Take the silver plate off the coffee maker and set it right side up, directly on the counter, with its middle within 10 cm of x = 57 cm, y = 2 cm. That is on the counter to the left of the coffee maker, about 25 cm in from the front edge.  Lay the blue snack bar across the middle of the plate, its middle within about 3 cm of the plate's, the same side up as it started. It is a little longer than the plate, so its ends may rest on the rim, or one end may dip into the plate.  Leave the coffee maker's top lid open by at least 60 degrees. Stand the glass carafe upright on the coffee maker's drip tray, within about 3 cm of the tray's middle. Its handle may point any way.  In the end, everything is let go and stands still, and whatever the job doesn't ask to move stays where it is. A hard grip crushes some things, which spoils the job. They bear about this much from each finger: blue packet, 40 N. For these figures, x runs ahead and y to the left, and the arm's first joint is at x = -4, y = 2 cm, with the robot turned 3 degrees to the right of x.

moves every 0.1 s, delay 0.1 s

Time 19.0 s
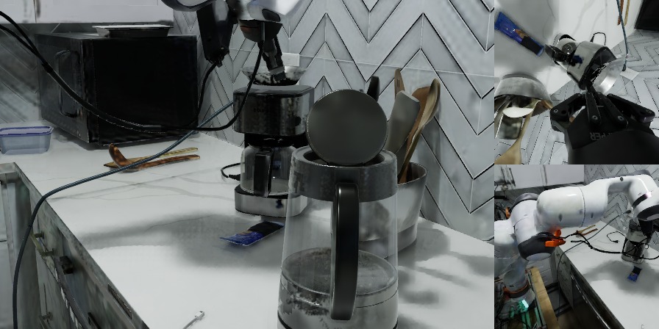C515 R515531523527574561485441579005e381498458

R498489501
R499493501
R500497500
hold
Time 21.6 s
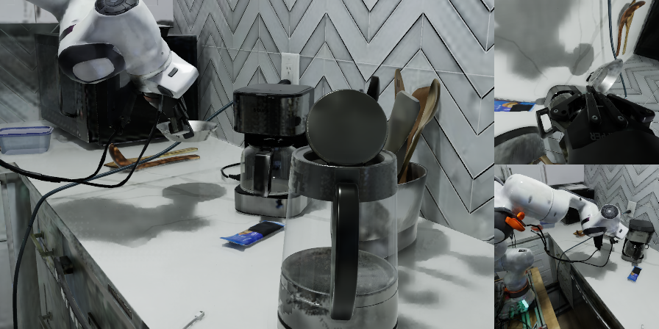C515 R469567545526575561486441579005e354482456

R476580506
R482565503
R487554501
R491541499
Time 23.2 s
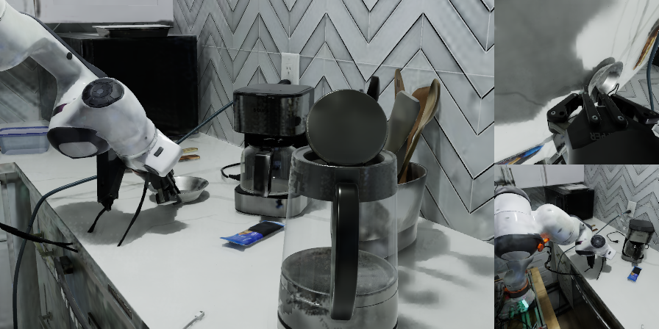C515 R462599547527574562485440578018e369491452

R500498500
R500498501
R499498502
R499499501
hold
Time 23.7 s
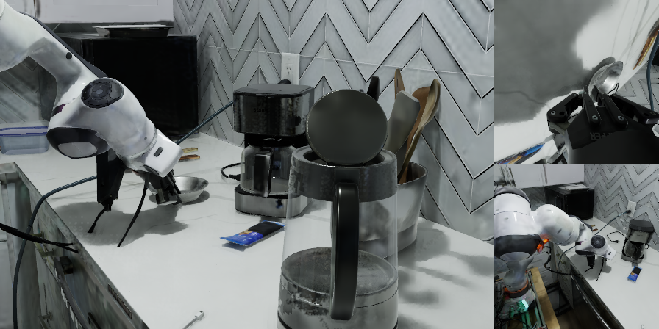C515 R462599547527574562485440578018e369491451

hold
hold
R497489490
R494478481499499500500
R501472467495494499507
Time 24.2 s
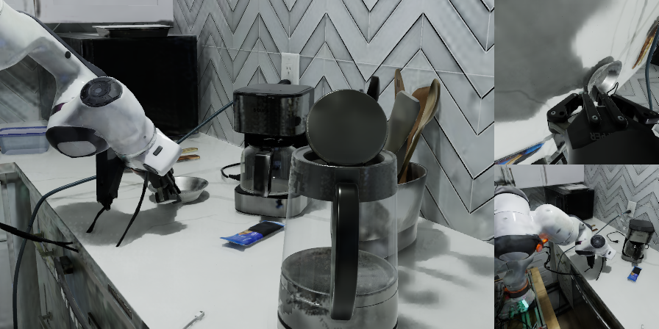C515 R462596546528573563485439578018e366490450

R508473456490489497507
R526479446482482494518
R541482441476476492513
R554483439472472490524
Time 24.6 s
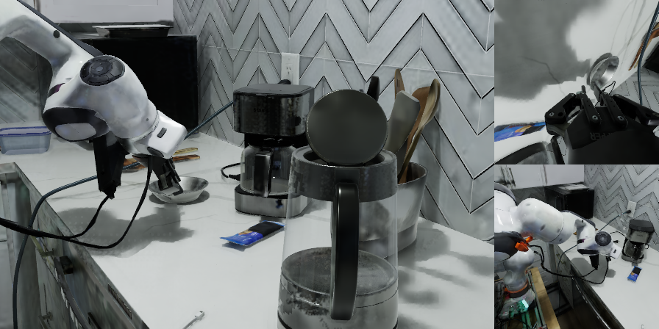C515 R466588532523577559470447580036e360488448

R561484437470470489516
R567486440469470488525
R571489442469470488518
R574492446470470489521
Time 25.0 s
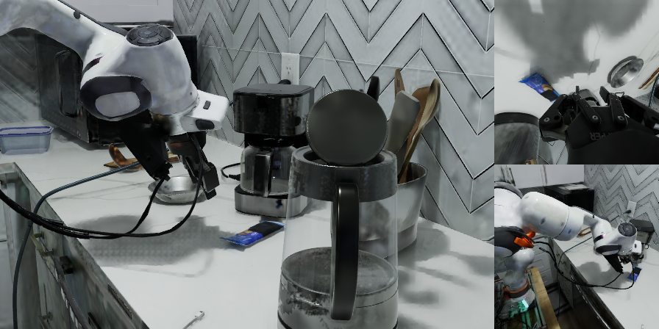C515 R482585516519587545444472578057e364489451

R577495448471470490513
R558498464480479494511
R538501478489488497500
R521503488494494500500
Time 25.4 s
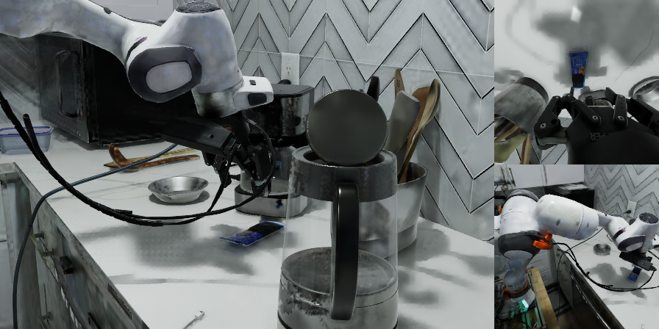C515 R500583503520594528423497564074e375494454

R512501491495497500500
R509498492495499500500
R508497493495499500500
R506497495496500500500
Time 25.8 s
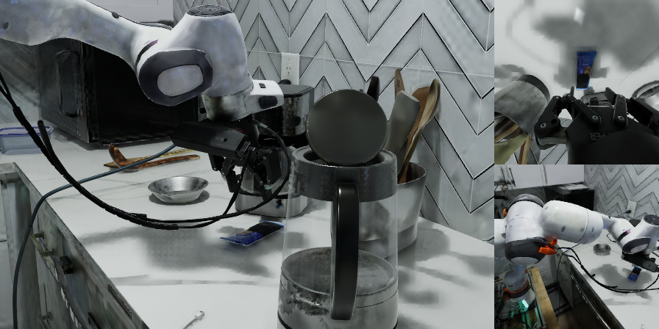C515 R502584502519595526421499561074e377497454

R504498497
R502500498
hold
hold
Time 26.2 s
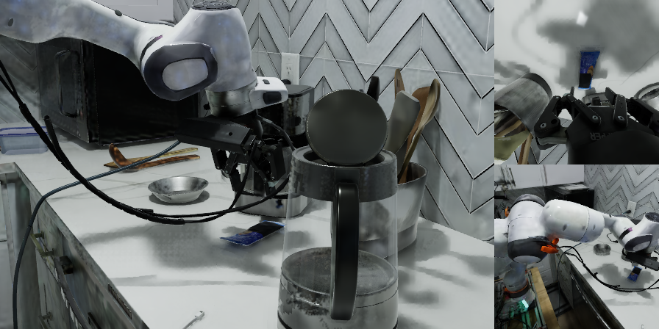C515 R503583501519595524421501561074e378497454

hold
hold
hold
hold
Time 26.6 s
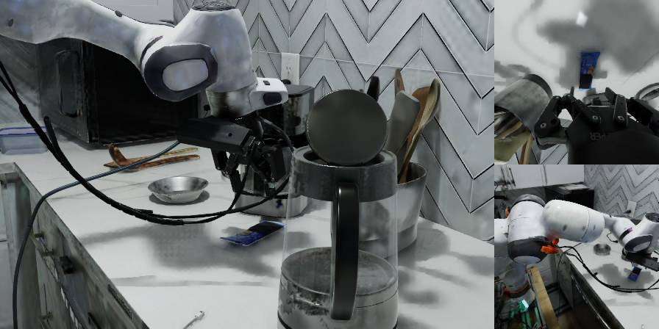C515 R503583501519595524421500562074e378497455

R499517501494499505500
R498535500488498510500
R500545502487498510495
R503547505490498509495
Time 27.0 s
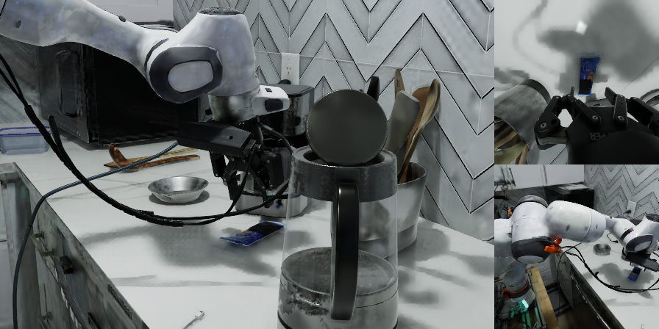C515 R502589500513598517421500561074e381499456

R504539503494499505500
R505531499498500503500
R505517496
R505507496
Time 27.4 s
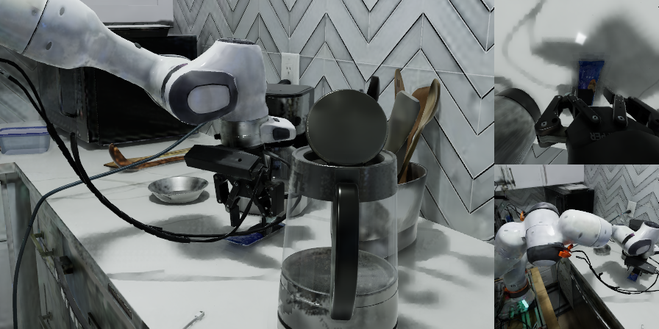C515 R502603501506599510420499560069e388505459

R504500498
R503497499
R502496500500499499460
R502497500500499499460
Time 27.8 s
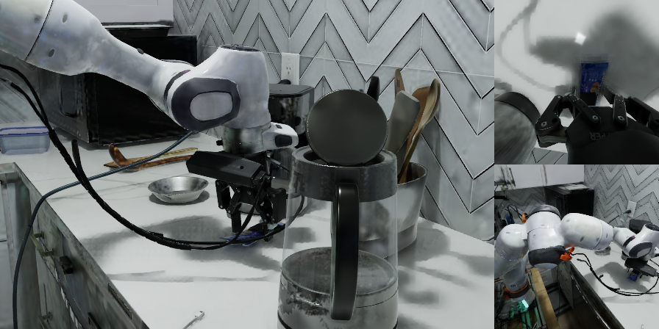C515 R502603501507599510420499560067e388506458

R501497500500499499460
R501498501500499500462
R500498500500499500471
R500499501500499500478
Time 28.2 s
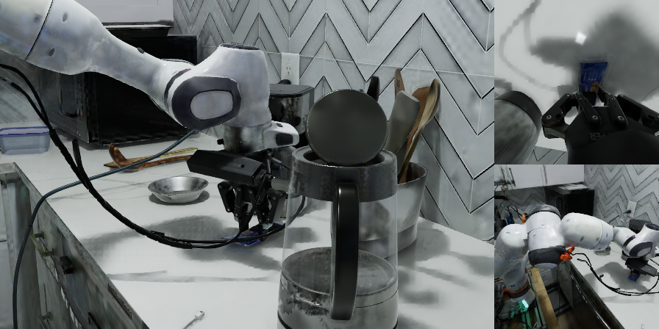C515 R503603501507599510420500560041e388506458

R499499500500499500479
R499499500500499500478
hold
R491489492
R482479485
R466472480
R450470478
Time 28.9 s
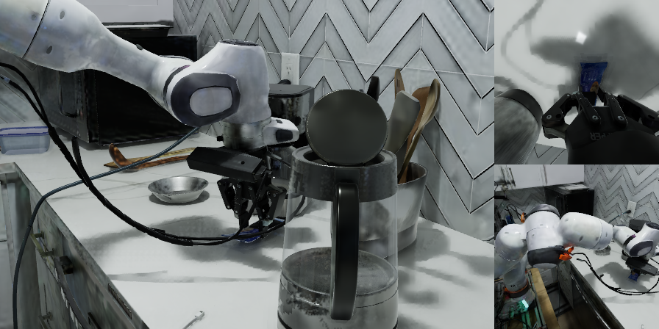C515 R503600500508599511420500560041e386505457

R435473490
R426478503
R424484524
R426488538
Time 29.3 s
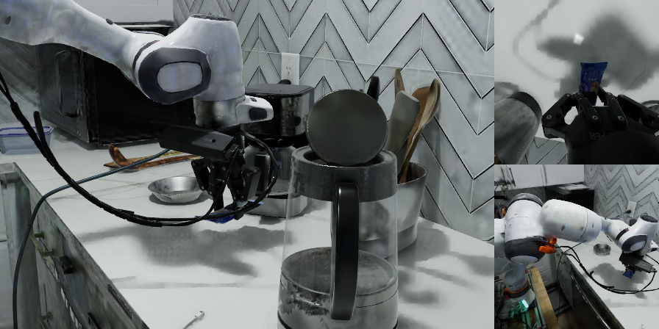C515 R487589500507599513419498558041e374493455

R432494550497502500490
R438497556497504500490
R447501561497505499490
R453503563497505499490
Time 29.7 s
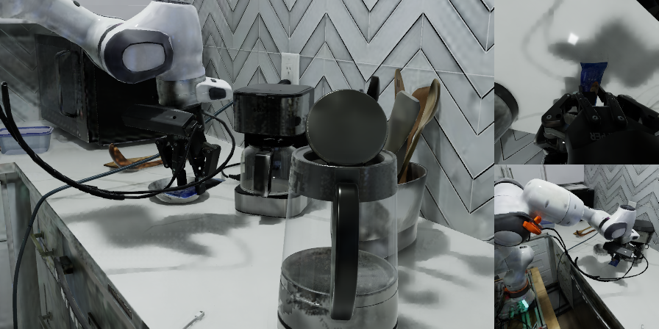C515 R470584519506599512417498556041e363484462

R463506563498505499490
R471508563499505499490
R482509561500505499490
R490509561501505500490
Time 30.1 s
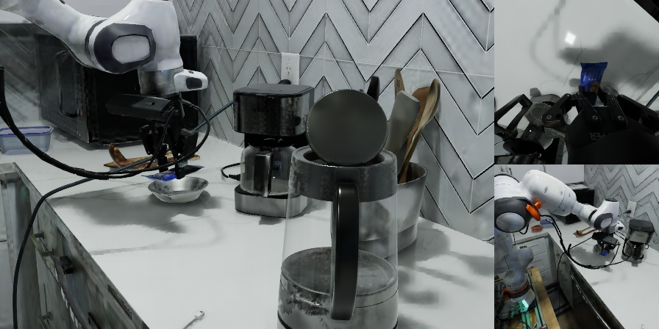C515 R460583540507599509417500556041e362481471

R500509555501505500490
R510507550501505500490
R511506533501504500490
R508507517502504501490
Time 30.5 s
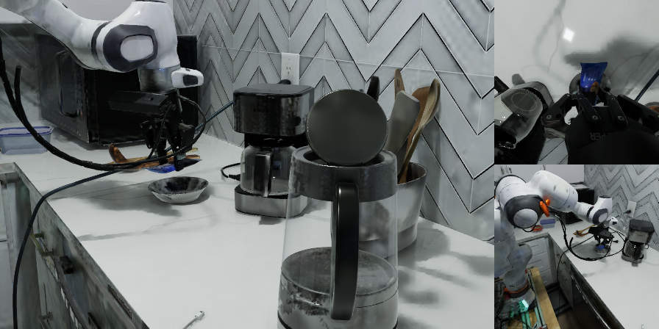C515 R459584555509599509418502557041e365482477

R505508504502504503490
R503507498501504503490
R502506498501503502490
R500506499500503502490
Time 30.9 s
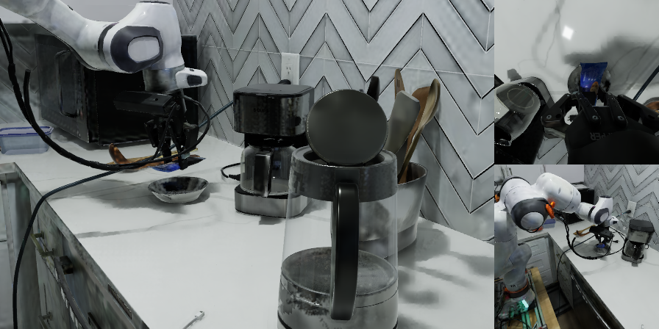C515 R461585558508599510419501558041e369484477

R499505500
R499503500
hold
hold
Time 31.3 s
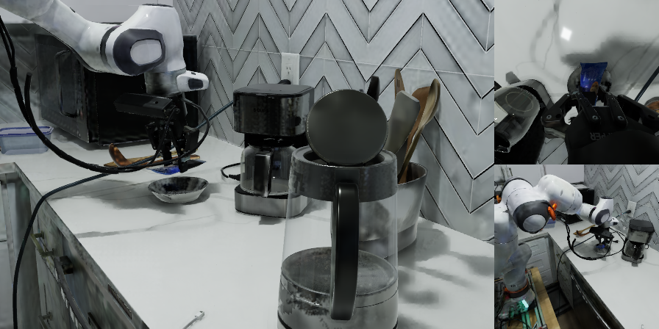C515 R461586558507599510420500560041e370485477

hold
hold
R501507506
R502515513
R501521513
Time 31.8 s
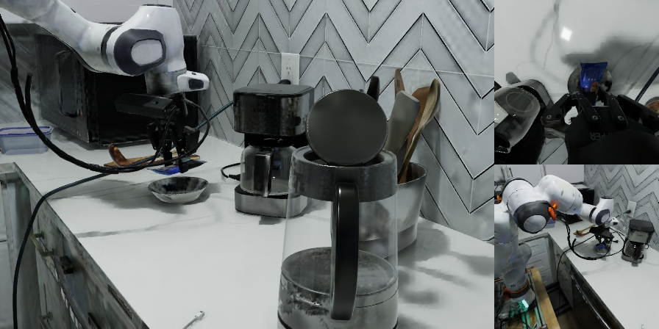C515 R461587558507599509420500560041e371485477

R501524511
R502523507
R504520504503500499490
R505512504504500499490
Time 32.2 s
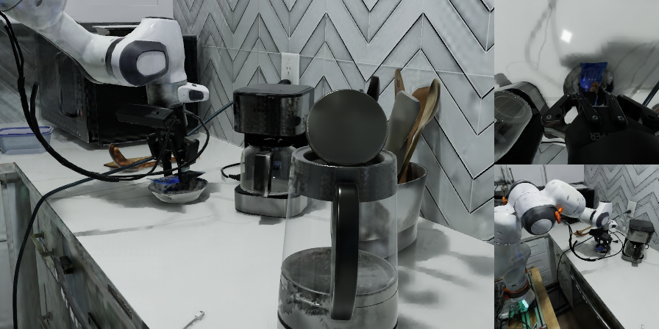C515 R460594560506600507420500560041e375488478

R504506505504500498490
R503502505503500498490
R503500505502500498490
R502499504502500498516
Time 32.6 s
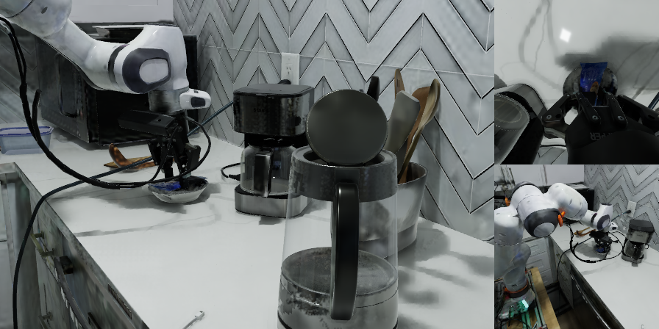C515 R461596560505600508420499560041e377490477

R502499504502500498516
R502499503502500498516
R501500501501500499510
hold
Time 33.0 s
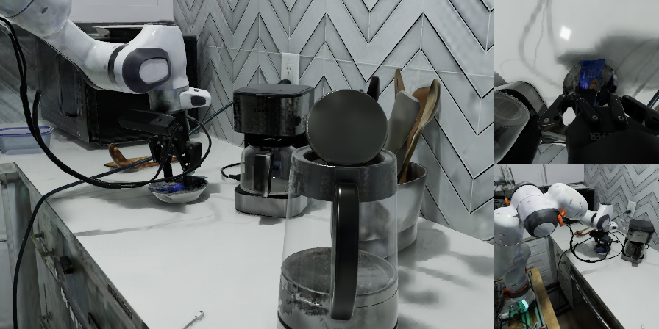C515 R461595561507599509420500560057e377490477

R499502498
R498502498
R498502499
R499501499
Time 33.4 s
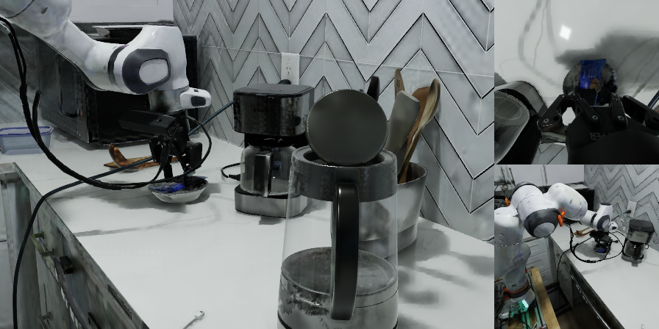C515 R461596561507599510420500560057e377490477

hold
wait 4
R502480495502499498500
R504461491504499498500
R510446479509497495482
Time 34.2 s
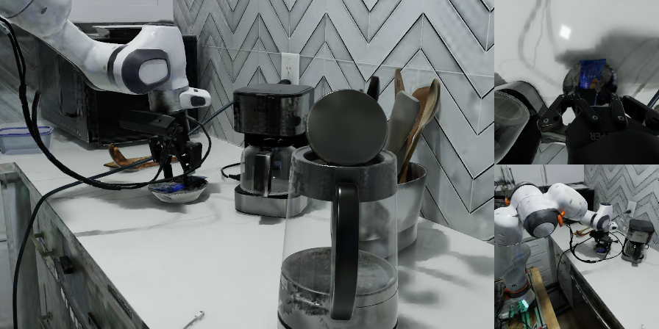C515 R462593561508599512420499560057e374488474

R513439467513495493482
R518442452518493490462
R522447443523491488472
R525453438527490486464
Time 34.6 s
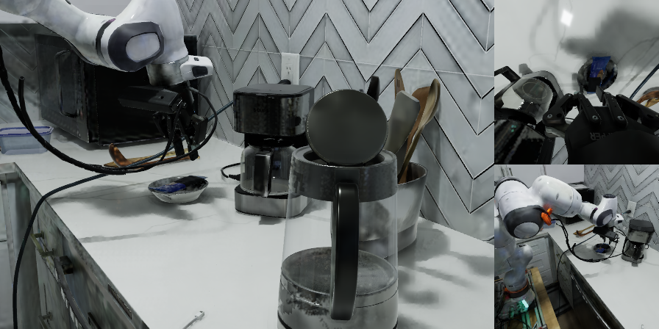C515 R470574549518595526418500558028e366486463

R526453440531488485473
R529453446536486485481
R532452451539485484490
R540456460541484484500
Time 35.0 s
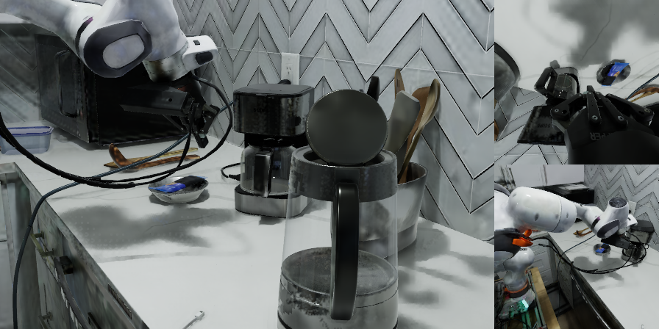C515 R480564528529585545415501552001e359491444

R547459466542484483500
R555467477540485483500
R560475485538486484500
R544485498528488489500
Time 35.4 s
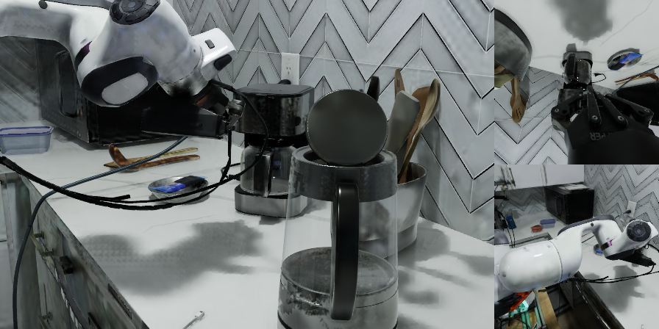C515 R496554513536556575409501543000e363516421

R527491507519490494500
R512492510511492497500
R504491508505494498500
R501490504502495499500
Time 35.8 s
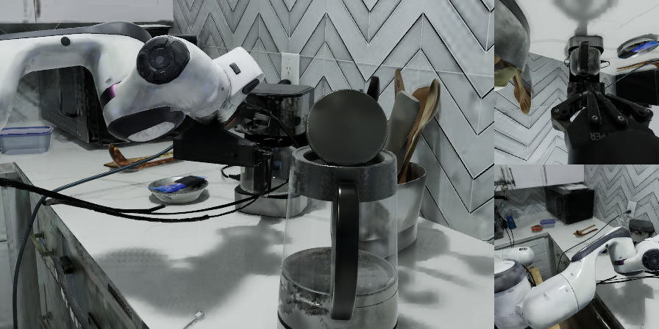C515 R502554514534542584408499538000e370531417

R499490502501496499500
R500492500501497499500
R500497500
hold
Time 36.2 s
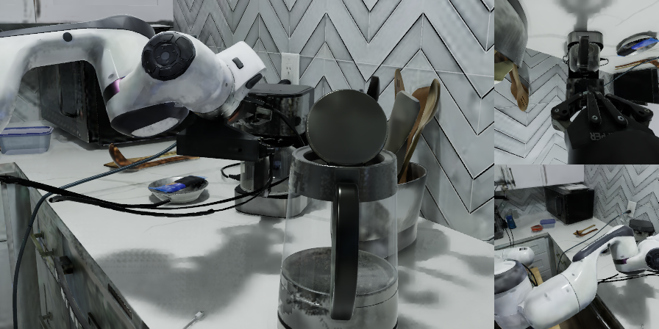C515 R502551514532541585406500535000e371532418

R500502501
R500502501
R501502500
R501502500
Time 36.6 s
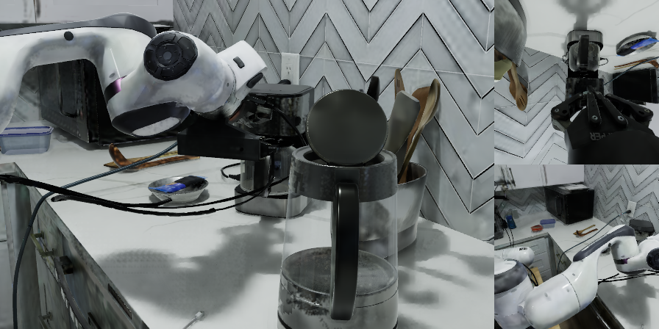C515 R502551515532541586406500535000e371532418

R501502499
R501502499
hold
hold
hold
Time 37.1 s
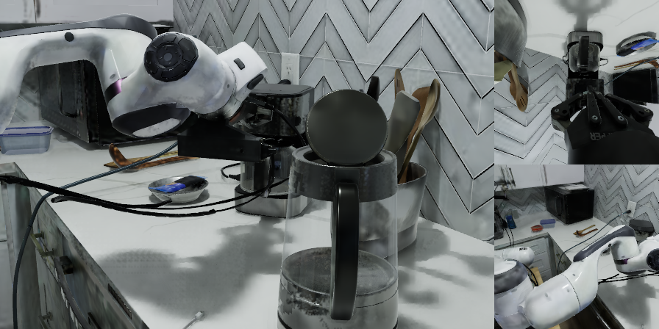C515 R502552514532541586406499535000e372532418

hold
R504499515
R508497529500501500500
R511494536
R514492536500503500500
R513487525499504501500
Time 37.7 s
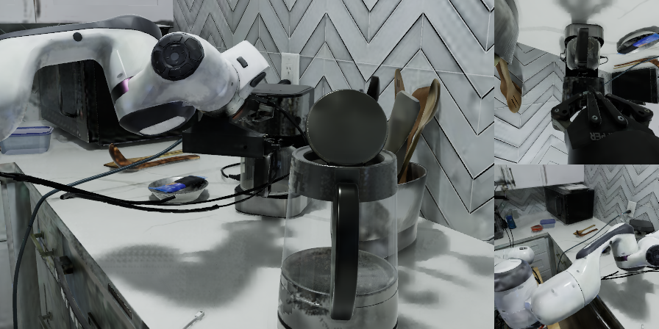C515 R503550523530539587406500533000e375532421

R511484514498504501500
R508479503498505501500
R506474498498505501500
R504465501499504501500
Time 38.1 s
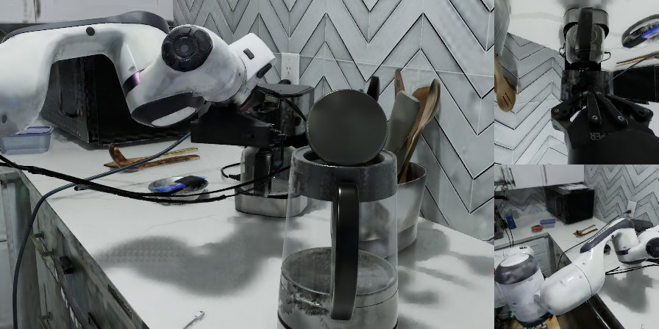C515 R506546527531539587406501534000e378530424

R503461504499503502500
R505456511500503502500
R506451519502502501500
R509448527503501501500
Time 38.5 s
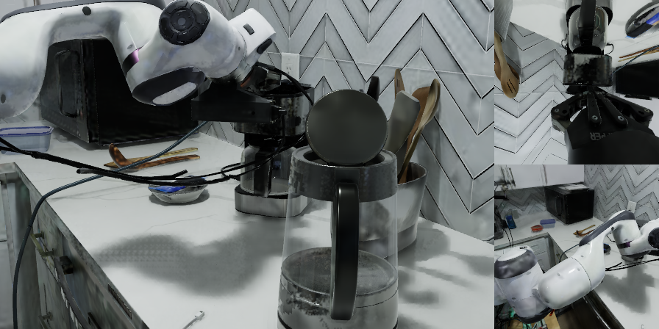C515 R507536528533537587406501535000e378527426

R512446532504501501500
R515448537504501501500
R517449540504502501500
R519455545503502501500
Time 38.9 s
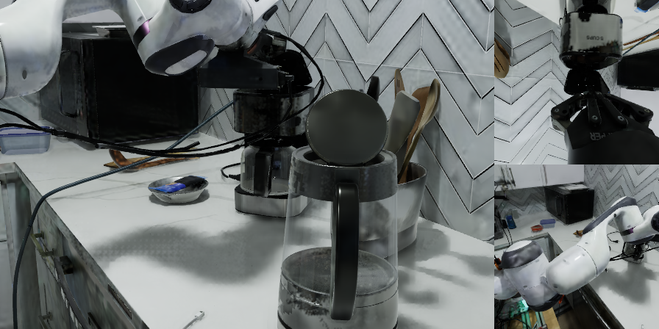C515 R511519540533531589406501535000e384524434

R521458548504502501500
R523466549504503500500
R525472548504503500500
R525481543503504501500
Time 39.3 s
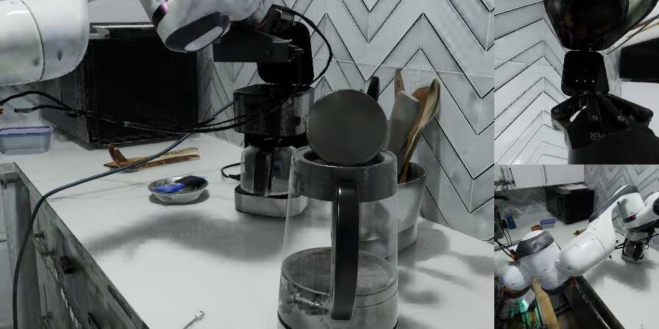C515 R515509555532526591406501533000e392522445

R525486538503504501500
R520490523502504501500
R515492510501505501500
R511494499500505501500
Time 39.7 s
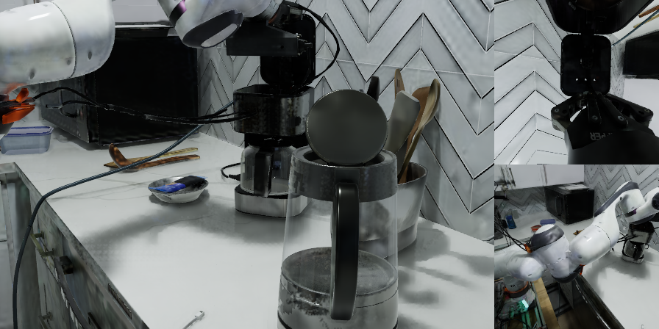C515 R519507566532524592406500533000e397523455

R508495494499504501500
R506497494499504501500
R504498496499504501500
R502499498499503502500
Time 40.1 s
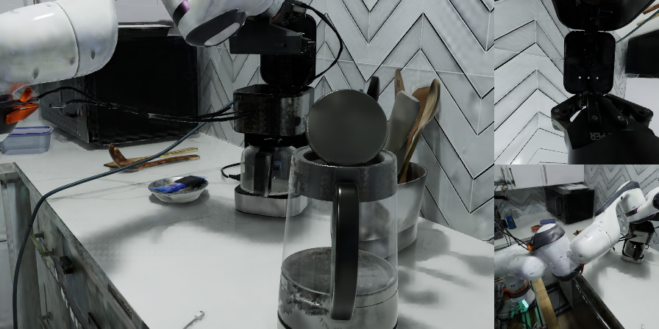C515 R521506565534523591406500535000e397523456

R501499499499502501500
hold
hold
hold
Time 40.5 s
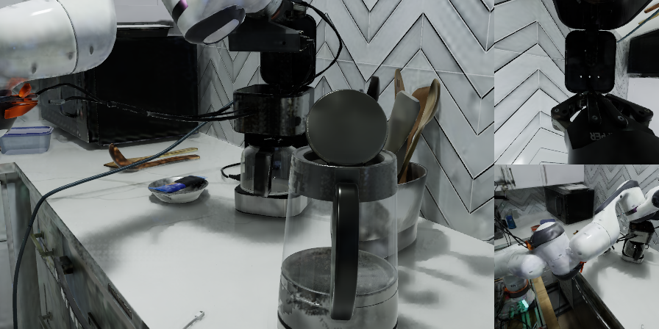C515 R521505565535524590407500536000e397522457

R500502499
hold
hold
hold
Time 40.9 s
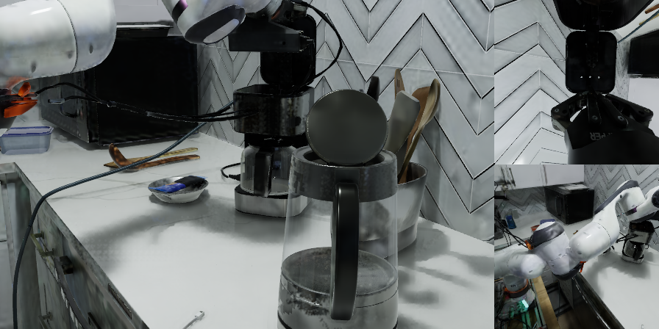C515 R521506565535524590407500536000e397522456

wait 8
R492501483
R485501465
R478502446500500500540
R472503435500500500540
R467506430500499500540
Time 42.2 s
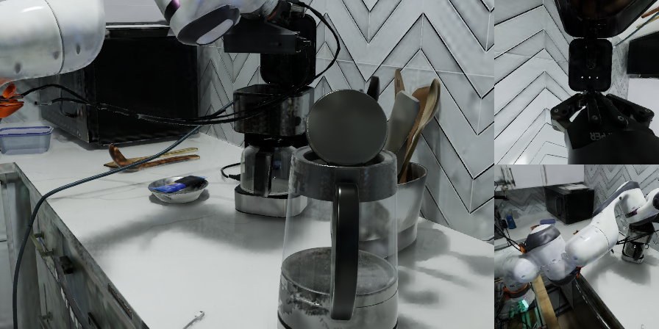C515 R519506555537525590407500538007e393521448

R463509430500498500540
R470508454501496500540
R478505477501496499540
R486502498501495498540
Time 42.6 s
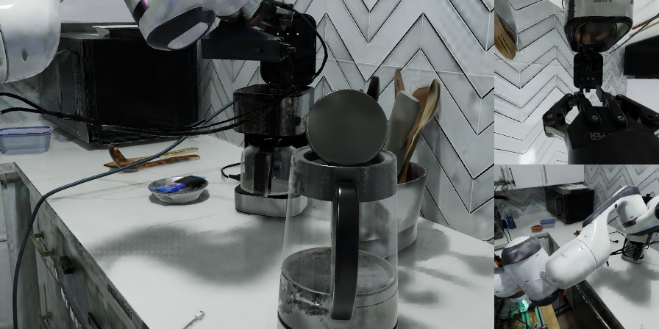C515 R511508532538526589408498540045e383522433

R492500509501496498540
R495498510501496498534
R498497506501497498526
R499497503501498498517
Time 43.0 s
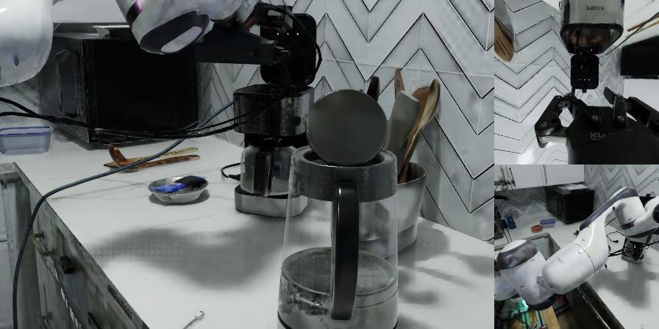C515 R509509535536525590407499538079e381523431

R501498500501498499509
R501499498
R501499498
R502499499
